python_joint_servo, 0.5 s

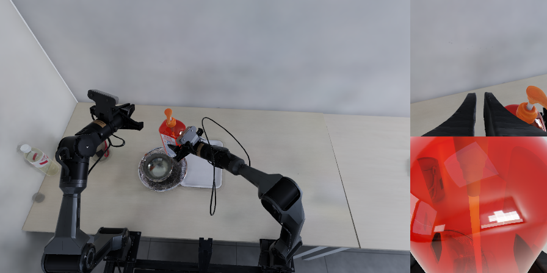R joints 52 105 -72 -55 -15 48, 365 114 236, 51 78 -37, 84 -54 1, 71. L joints 4 61 -81 -26 48 26, 325 235 474, 89 -28 -37, -31 -95 0, 9. Camera -142 -16 1055, 54 2 -84, 5 -100 1
right.servo_j([0.916, 1.838, -1.260, -0.963, -0.258, 0.844])
right.gripper.move(0.071)
left.servo_j([0.077, 1.067, -1.409, -0.452, 0.833, 0.453])
left.gripper.move(0.009)

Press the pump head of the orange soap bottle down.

right.servo_j([0.809, 1.710, -0.963, -0.480, -0.342, 0.388])
right.gripper.move(0.032)
left.servo_j([0.074, 1.061, -1.417, -0.443, 0.836, 0.444])
